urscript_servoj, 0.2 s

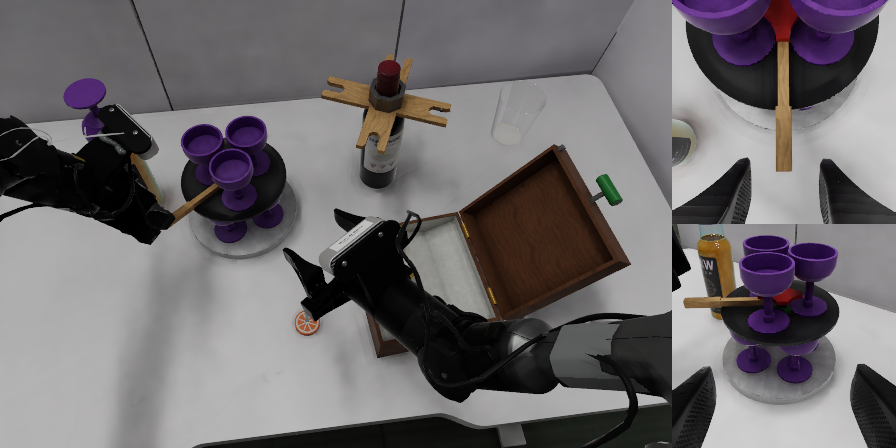R joints 52 101 -33 22 -46 -11, 313 -8 164, 77 57 -28, 59 -80 1, 70. L joints -7 99 -68 -27 45 62, 387 195 146, 28 -34 -90, -77 -63 0, 35. Camera 17 1 694, 51 -5 -86, -10 -99 0
servoj([0.9054, 1.7688, -0.5780, 0.3914, -0.8005, -0.1944]) # right
rq_move(72) # right
servoj([-0.1250, 1.7194, -1.1910, -0.4633, 0.7927, 1.0827]) # left
rq_move(164) # left

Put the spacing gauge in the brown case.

rq_move(70) # right
servoj([-0.1432, 1.7621, -1.1846, -0.4771, 0.7412, 1.0983]) # left
rq_move(161) # left
